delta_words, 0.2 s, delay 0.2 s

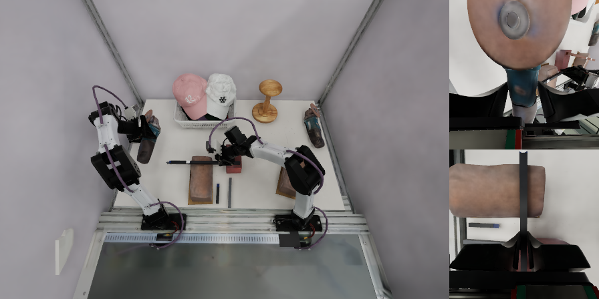R -33 881 446, -72 70 -2, -3 0 100, 14. L -370 787 533, 47 78 41, 86 -51 -1, 64. Camera 964, -1 86 51, 100 1 0

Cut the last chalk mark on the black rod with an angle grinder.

R right 0 tipaway 0 close 14 L right 16 up 4 near 1 tipaway 1 cw 1 tipright 6 close 41
